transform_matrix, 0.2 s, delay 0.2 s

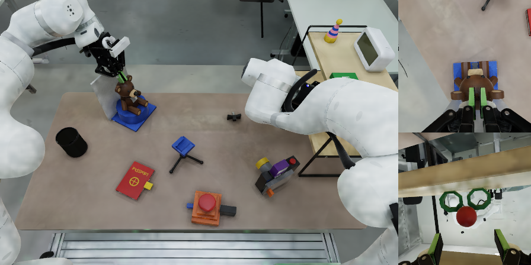R 497 -470 233, -24 -93 -29, 97 -25 1, 80. L 651 270 212, -21 -36 -91, -87 49 0, 9. Camera -2 3 879, 53 -2 -85, 0 -100 2
right matrix: 0.079 0.967 -0.241 0.497 0.277 -0.254 -0.927 -0.470 -0.957 0.007 -0.288 0.233; gripper: 0.080
left matrix: -0.440 -0.874 -0.208 0.651 -0.794 0.487 -0.364 0.270 0.419 0.005 -0.908 0.212; gripper: 0.009

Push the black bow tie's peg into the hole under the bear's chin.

right matrix: 0.070 0.967 -0.243 0.507 0.291 -0.253 -0.923 -0.428 -0.954 -0.006 -0.299 0.246
left matrix: -0.439 -0.874 -0.209 0.651 -0.794 0.487 -0.365 0.269 0.420 0.006 -0.907 0.212; gripper: 0.000
